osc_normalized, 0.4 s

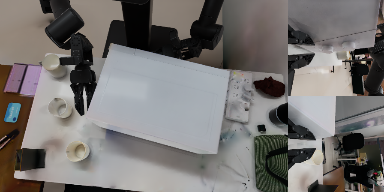R 461 -69 196, 90 23 -36, 20 -97 -11, 23. L 171 87 90, 31 -89 -32, -95 -29 -11, 24. Camera 561 173 915, -27 -5 -96, -20 98 0

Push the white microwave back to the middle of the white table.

[0.032, 0.032, 0.011, 0.013, 0.002, 0.024, 0.47, 0.009, 0.000, 0.011, -0.004, -0.006, 0.023, 0.48]
